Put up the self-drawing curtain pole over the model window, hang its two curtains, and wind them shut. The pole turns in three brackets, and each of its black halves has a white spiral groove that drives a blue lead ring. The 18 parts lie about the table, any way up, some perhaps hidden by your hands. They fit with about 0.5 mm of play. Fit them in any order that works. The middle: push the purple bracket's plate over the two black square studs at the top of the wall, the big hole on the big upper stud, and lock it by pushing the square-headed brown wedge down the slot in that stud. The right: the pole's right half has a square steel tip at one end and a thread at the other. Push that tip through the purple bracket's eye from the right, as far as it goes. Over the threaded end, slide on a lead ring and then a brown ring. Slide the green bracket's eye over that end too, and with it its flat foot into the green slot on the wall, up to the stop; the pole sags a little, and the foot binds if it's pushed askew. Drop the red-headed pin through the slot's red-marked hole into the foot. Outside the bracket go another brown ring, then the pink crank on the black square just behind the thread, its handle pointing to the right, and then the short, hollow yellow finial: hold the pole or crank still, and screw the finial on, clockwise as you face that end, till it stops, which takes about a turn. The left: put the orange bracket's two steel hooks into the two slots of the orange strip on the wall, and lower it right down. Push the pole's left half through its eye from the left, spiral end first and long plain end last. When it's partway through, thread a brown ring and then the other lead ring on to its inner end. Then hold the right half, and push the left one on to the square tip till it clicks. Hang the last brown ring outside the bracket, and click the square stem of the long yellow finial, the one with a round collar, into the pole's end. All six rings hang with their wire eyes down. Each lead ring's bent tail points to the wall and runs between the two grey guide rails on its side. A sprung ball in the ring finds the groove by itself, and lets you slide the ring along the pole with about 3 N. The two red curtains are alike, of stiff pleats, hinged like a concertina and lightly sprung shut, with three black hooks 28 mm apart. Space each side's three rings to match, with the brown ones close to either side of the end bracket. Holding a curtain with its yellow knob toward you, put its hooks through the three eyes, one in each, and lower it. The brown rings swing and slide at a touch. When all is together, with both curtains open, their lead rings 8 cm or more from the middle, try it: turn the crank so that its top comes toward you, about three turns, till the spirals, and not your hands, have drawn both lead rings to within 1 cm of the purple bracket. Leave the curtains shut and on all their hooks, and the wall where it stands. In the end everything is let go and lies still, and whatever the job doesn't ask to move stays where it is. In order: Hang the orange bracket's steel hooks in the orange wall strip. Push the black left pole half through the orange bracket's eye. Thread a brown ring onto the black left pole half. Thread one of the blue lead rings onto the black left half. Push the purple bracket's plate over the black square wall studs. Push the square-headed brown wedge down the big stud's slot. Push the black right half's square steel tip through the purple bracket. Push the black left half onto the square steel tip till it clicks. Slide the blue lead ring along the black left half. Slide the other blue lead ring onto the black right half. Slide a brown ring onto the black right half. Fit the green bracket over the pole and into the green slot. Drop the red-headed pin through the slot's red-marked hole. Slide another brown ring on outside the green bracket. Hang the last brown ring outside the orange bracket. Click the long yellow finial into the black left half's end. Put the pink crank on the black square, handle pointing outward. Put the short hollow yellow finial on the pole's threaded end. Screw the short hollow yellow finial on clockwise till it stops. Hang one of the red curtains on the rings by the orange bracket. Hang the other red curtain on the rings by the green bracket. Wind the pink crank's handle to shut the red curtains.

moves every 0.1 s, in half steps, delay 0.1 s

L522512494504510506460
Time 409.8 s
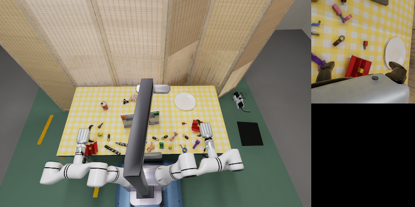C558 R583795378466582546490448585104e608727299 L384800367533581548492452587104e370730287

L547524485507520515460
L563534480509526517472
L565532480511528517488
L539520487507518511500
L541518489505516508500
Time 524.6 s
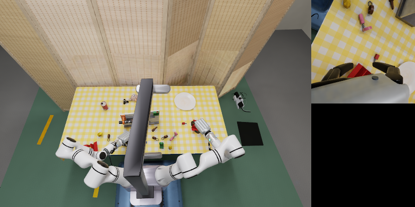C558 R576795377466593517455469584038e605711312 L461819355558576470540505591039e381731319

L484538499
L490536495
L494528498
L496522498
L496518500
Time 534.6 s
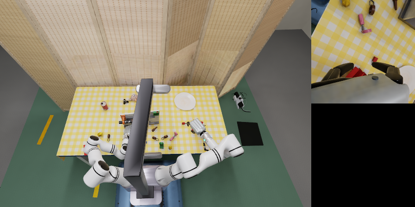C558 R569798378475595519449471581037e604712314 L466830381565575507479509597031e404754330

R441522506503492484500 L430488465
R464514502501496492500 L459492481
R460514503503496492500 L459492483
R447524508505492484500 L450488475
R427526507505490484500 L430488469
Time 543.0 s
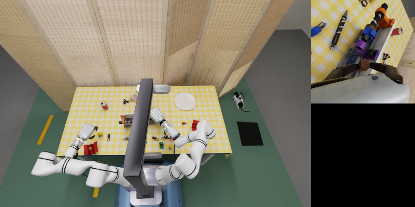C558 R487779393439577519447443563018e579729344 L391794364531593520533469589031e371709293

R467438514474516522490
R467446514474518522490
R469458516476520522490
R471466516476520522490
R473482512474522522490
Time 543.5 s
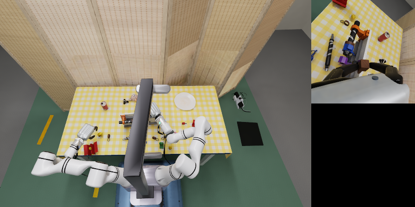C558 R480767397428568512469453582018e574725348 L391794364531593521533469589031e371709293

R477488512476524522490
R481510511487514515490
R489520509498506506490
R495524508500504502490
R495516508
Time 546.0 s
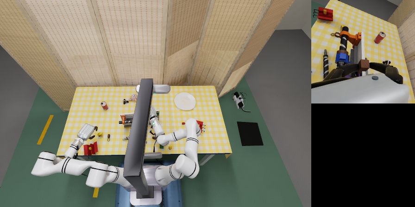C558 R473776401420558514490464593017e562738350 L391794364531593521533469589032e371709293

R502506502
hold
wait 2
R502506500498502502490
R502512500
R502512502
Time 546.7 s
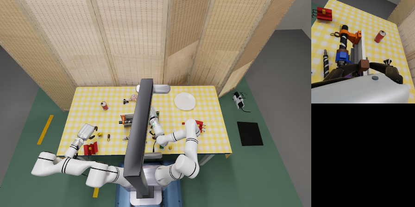C558 R473778401420558515492465594017e562739350 L391794364531593520533469589032e371709293

R500512502
R500508500
R498504498
hold
hold
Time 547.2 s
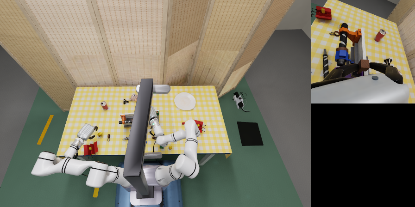C558 R474780401420558515493465594017e562741350 L391794364531593520533469589032e371709293

R500508500498500500490
R500516502
R500518502496500500490
R500516502
R500514504
R500516504496498500490
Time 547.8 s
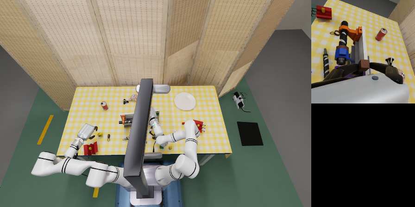C558 R473783402420558514493467594017e561741349 L391794364531593520533469589032e371709293

R500516502494498498490
R500514504492500497490
R500506504
R500506502504500500490
R502508500512500501490
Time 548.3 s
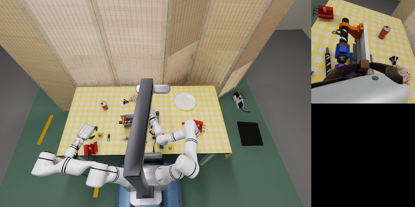C558 R473786402420559511492471595017e561742349 L391794364531593520533469589032e371709293

R502510500506500500490
R502510502496500498490
R502510502494500498490
R502510502
R502508502
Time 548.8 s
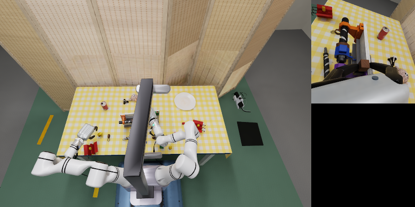C558 R473786402419558513492469595017e561743349 L391794364531593520533469589032e371709293

R502506502
R502506502
R502506502
R502506502
R502506502
R502506502
R502506502
R502506502
R502506502
R502506502
R502506502500500498519
R502506502500500498519
R502506502498500498513
R502506500
R502504498
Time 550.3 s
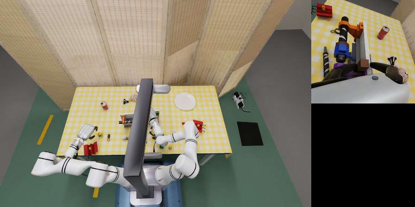C558 R473787403420558513492469595026e561743349 L391794364531593520533469589032e371709293

R500504498
R500504498
R500504498
R500504498
R500504498
R500504498
R500504498
R500504498
R500504498
R502504498
R502504498
R500504498
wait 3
R539480491
R575456483
R578468473504502500513
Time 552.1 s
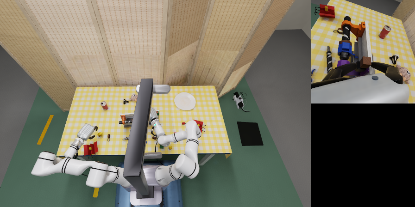C558 R478785401420559511492471595029e565741348 L391794364531593520533469589032e371709293

R557490460506500500512
R547506451502498500507
R530496476
R526504474
R531512460
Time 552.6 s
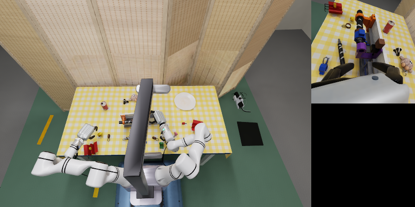C558 R491786392420560511492471595036e578740343 L391794364531593520533469589032e371709293

R539522451
R520506469
R516512471
R521520459
R529534452500500498500
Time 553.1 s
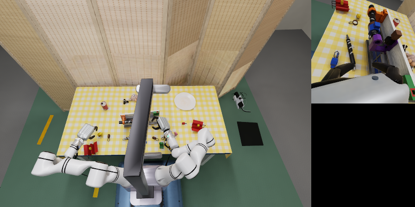C558 R499792381420559511492471595036e583744337 L391794364531593520533469589032e371709293

R523530455491494487500
R517532459483488479500
R508530466480486477500
R502534470478484474500
R492530477480484477500
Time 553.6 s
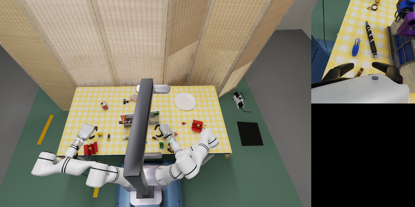C558 R504804369431573495481488597036e585740337 L391794364531593520533469589032e371709293

R487530485480486477500
R477528490480486477500
R470528496480486477500
R462528505480484477500
R457528513480486477500
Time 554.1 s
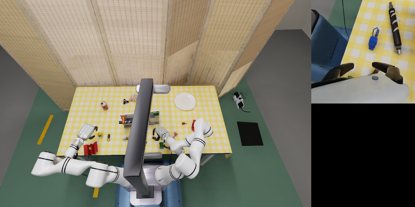C558 R501815365452583470469516594036e574728347 L391794364531593520533469589032e371709293

R444526522491492489500
R436526528
R434532526500496500500
R455516519
R454510523
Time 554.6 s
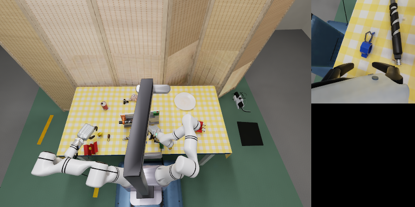C558 R489824369461583461467527590036e557726353 L391794364531593520533469589032e371709293

R446518532
R436516534
R454510523
R462508522
R464508522
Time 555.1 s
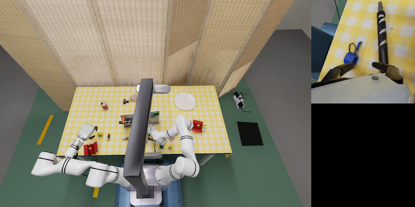C558 R479829375461583461467527590036e548729354 L391794364531593520533469589032e371709293

R467506520
R471504516
R475504514
R479502513
R481500511
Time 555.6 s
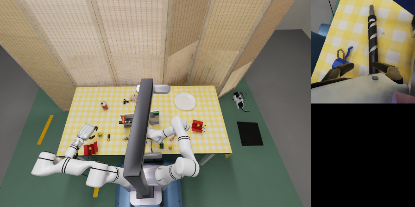C558 R473832379461583461467527590036e543732354 L391794364531593520533469589032e371709293

R481498511
R481500511
R481500511
R485498509
R490494505
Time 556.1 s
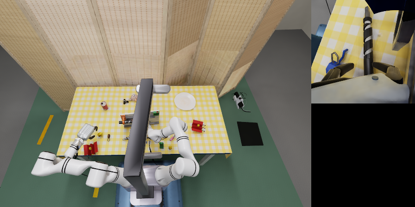C558 R470833380461583461467527590036e540733354 L391794364531593520533469589032e371709293

R494494504
R494494504
R494494504
R494494504
R496494504
R498496502
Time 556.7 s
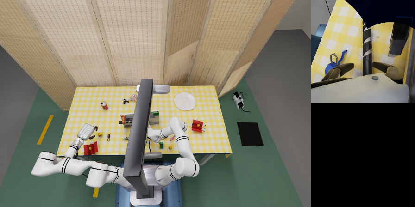C558 R470833381461583461466526590036e540733353 L391794364531593520533469589032e371709293

hold
hold
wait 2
R498512502504500502500
R498522502506500502500
R500526496504500502500
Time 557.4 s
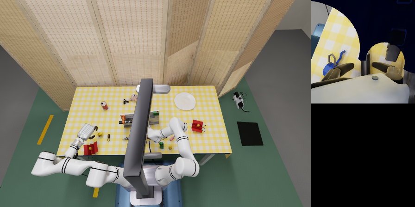C558 R469833381460584463465524591036e540735353 L391794364531593520533469589032e371709293

R500514498
R502514500
R502516500
R502518496
R500516496
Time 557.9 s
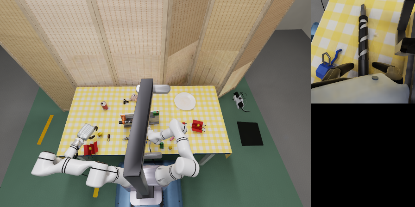C558 R469837382460584465465522591036e540739352 L391794364531593520533469589032e371709293

R500516496
R500512496
R500508496
R500506498500500500461
R500504496500500500461
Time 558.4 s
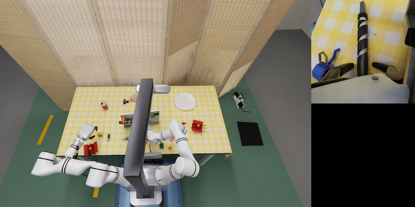C558 R469839381460584465465522591029e540741351 L391794364531593520533469589032e371709293

R502504496500500498484
R502504496498500498483
R502504496500500500483
R502504498
R502504496
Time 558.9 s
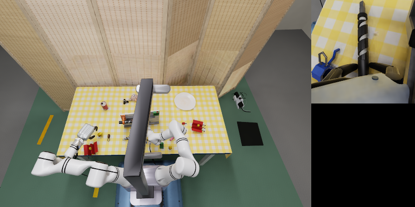C558 R469839381460584465465521591021e540741351 L391794364531593520533469589032e371709293

R502504496
R502504498
R502504498
R502504496
R502504498
R502504498
R502504498
R502504498
R502504498
R502504498
R502504498
R504498498
R508492499
R516480501502502500490
R517470509
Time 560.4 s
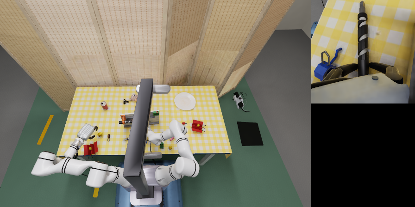C558 R470839380460584464465522591021e541741352 L391794364531593520533469589032e371709293

R527468514508502501490
R535466512512504503490
R553480516516504503490
R565490518520504503490
R557496516518504501490
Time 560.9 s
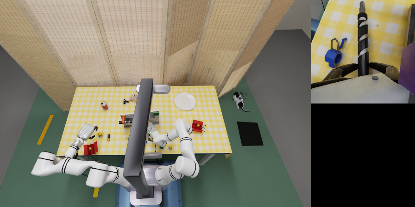C558 R480833382457586473467513594021e550739352 L391794364531593520533469589032e371709293

R551496515514504503490
R551494515512502503490
R553496518510502501490
R539494515510500503490
R531496512508500503490
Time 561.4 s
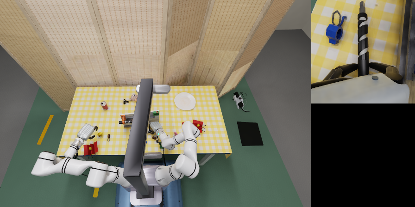C558 R493833385455588483469503595021e561742349 L391794364531593520533469589032e371709293

R517496509
R511498513
R511500515502496502490
R515502515502496504490
R513502513
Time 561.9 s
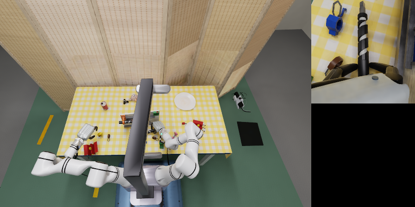C558 R498834387454587484468501595021e565743348 L391794364531593520533469589032e371709293

R511502511500496502490
R509500513
R513500515502496502490
R505500508
R504498504
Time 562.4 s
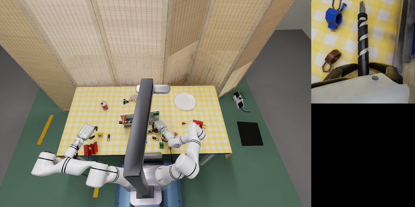C558 R500835389452586482466500594021e568743347 L391794364531593520533469589032e371709293

R498496504
R498496504
R498496504
R498496504
R498496504
R500496502
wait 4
R500506502
R500512502502502500490
R500516498
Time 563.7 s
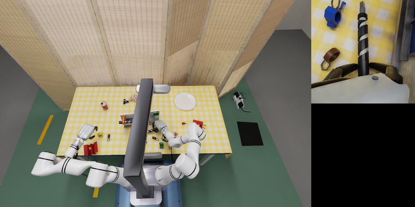C558 R501835390452586483466499594021e569743346 L391794364531593520533469589033e371709293

R498518496
R500518500500502502490
R500518498
R500514496
R500506496
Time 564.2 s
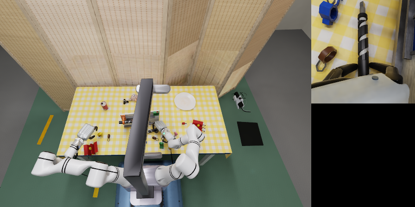C558 R500839390451586485467498594021e568747345 L391794364531593520533469589033e371709293

R500504496
R500504496
R500504496
R500504496
R500504496
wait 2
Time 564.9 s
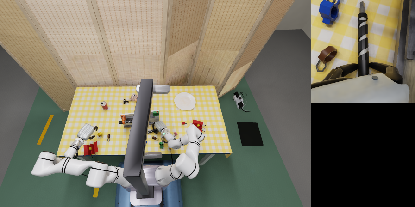C558 R501839390451586484467498594021e568747345 L391794364531593520533469589033e371709293

hold
R500500500500500500520
R500500500500500500520
R500500498500500500516
R500500500500500500505
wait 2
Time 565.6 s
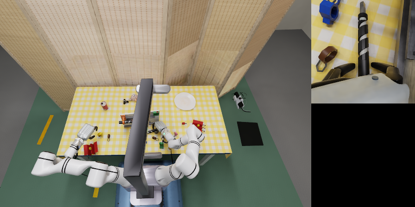C558 R501839390451586484467499594031e568746345 L391794364531593520533469589033e371709293

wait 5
R499458492
R497418486
R498442496486500495508
R502488502471500488508
R502508504473500490506
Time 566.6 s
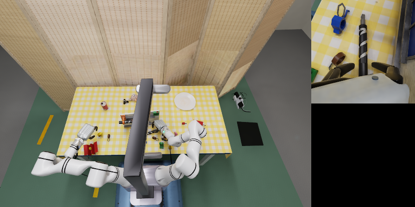C558 R500830388454586478466507594034e568736348 L391794364531593520533469589033e371709293

R501508508480500493500
R505510510482498493500
R505508510482498493500
R505506508490500495500
R504502502
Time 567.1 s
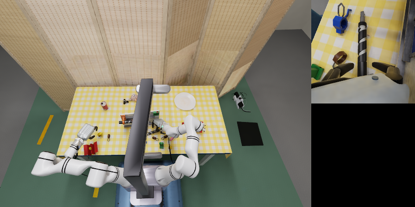C558 R500832390460583462467525591036e562727352 L391794364531593520533469589033e371709293

hold
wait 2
R506492496510496499500
R507484492522494499500
R507488492528492502500
R507498490532490502500
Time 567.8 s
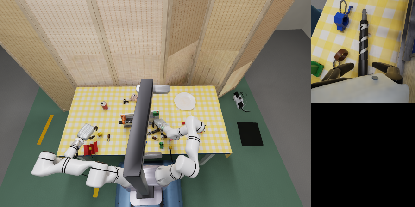C558 R501831389462587469464516592036e565729351 L391794364531593520533469589033e371709293

R505502488532490500500
R503500488532492500500
R498496494532492502500
R496496496530490502500
R498502502528492502500
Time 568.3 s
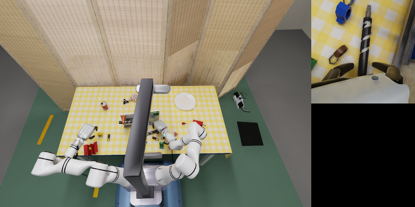C558 R502830387463592492455490589036e570742346 L391794364531593520533469589033e371709293

R500510502524494502500
R498514500520494499500
R498508500512496499500
hold
hold
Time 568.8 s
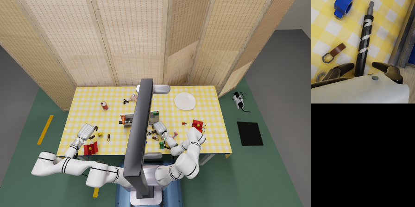C558 R502832387463593505451476584036e570751342 L391794364531593520533469589033e371709293

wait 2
R500512502
R500522502
R500524498
R500514498
R500512498
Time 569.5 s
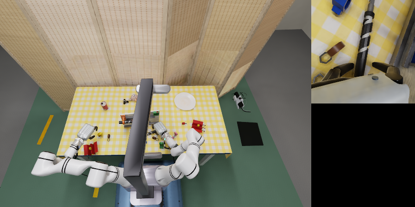C558 R502835387462592506451475584036e568753341 L391794364531593520533469589033e371709293

R500514500
R498516498
R498514498
R500514498
R500510498
